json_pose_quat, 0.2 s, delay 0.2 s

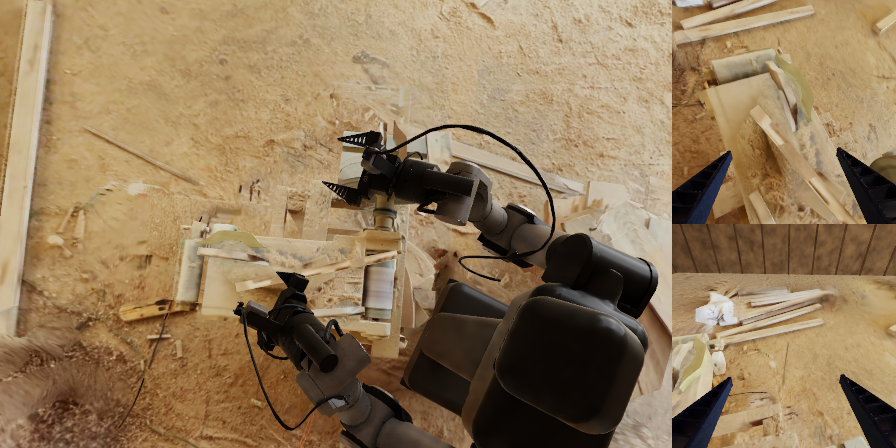R 539 -222 183, 95 14 -26, 15 -99 2, 103. L 528 108 164, 69 -17 -70, -1 -97 22, 103. Camera 397 48 1172, 7 -15 -99, -89 -46 0
{"right": {"position": [0.539, -0.222, 0.183], "rotation": [0.036, -0.792, -0.065, -0.605], "gripper": 0.103}, "left": {"position": [0.528, 0.108, 0.164], "rotation": [0.107, 0.922, 0.035, 0.370], "gripper": 0.103}}

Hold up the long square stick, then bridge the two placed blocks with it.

{"left": {"position": [0.488, 0.030, 0.127], "rotation": [-0.004, 0.959, 0.156, 0.238]}}
